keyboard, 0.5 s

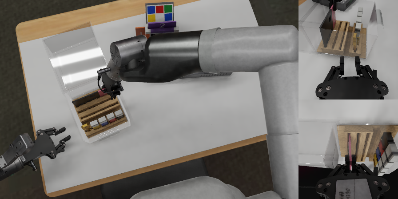R -127 969 281, -32 95 -7, 40 6 -91, 4. L -252 992 145, 77 34 54, 57 0 -82, 22. Camera 1058, 0 97 25, 100 0 0

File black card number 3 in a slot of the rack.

R> f3 x4
